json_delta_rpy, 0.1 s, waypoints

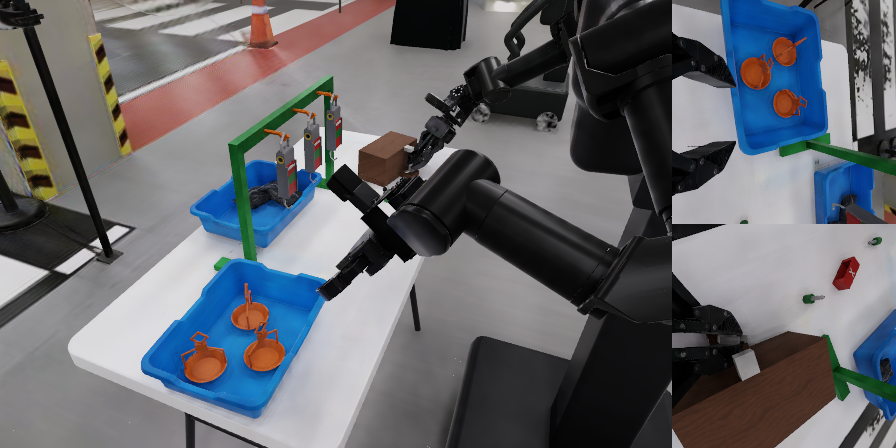R 409 -373 44, 45 45 -77, 81 -56 14, 12. L 370 352 162, 60 -6 -80, -9 -100 1, 66. Camera 114 933 721, 32 -76 -57, -92 -39 0

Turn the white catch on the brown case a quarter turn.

{"right": {"position": {"x": 1.8, "y": -4.1, "z": -0.9}, "rotation": {"roll": -2.5, "pitch": -1.9, "yaw": 8.1}, "grip": 0.07}, "left": {"position": {"x": 0.4, "y": -0.1, "z": 0.3}, "rotation": {"roll": 0.1, "pitch": 0.0, "yaw": 0.1}}}
